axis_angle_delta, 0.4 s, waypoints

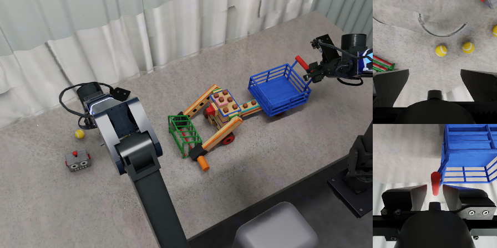R 354 -416 179, 70 -7 -71, 10 99 1, 30. L 499 203 131, 36 -30 -88, 75 66 8, 83. Camera -169 354 1037, 51 -29 -81, -51 -86 -1

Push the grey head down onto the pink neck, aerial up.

right position: -1.1 0.1 0.7; rotation: -0.14 0.84 0.53 0.6; gripper: 3.0
left position: -0.4 10.3 -4.0; rotation: -0.28 -0.31 0.91 28.3; gripper: 8.4
